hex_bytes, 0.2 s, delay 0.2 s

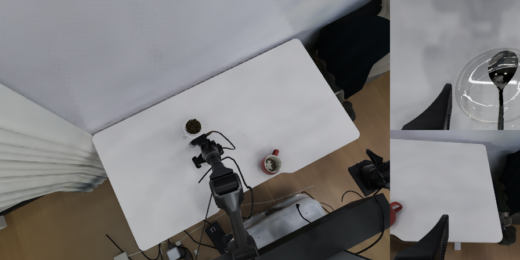R 671 1056 178, -33 62 71, 88 -6 46, 100. L 45 1372 178, 2 100 -3, 86 0 52, 90. Camera 1425, -1 98 22, 100 1 0

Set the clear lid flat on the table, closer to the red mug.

8008008008008008000007F0A5C86380180C53D80F
